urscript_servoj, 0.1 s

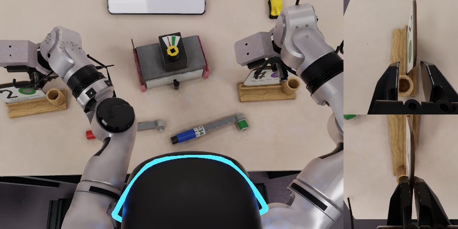R joints -103 -62 91 20 7 24 87, 332 -229 131, 2 -14 -99, 100 4 1, 3. L joints -90 4 81 35 26 29 73, 330 324 113, -11 69 -71, 99 14 -2, 24. Camera 62 15 671, 30 -1 -95, -4 -100 0
servoj([-1.8015, -1.0893, 1.5846, 0.3538, 0.1280, 0.4170, 1.5119]) # right
rq_move(246) # right
servoj([-1.5651, 0.0636, 1.4123, 0.6043, 0.4481, 0.4999, 1.2715]) # left
rq_move(183) # left

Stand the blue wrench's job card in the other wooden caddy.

servoj([-1.8079, -1.0888, 1.5907, 0.3651, 0.1226, 0.4257, 1.5040]) # right
rq_move(255) # right
rq_move(179) # left
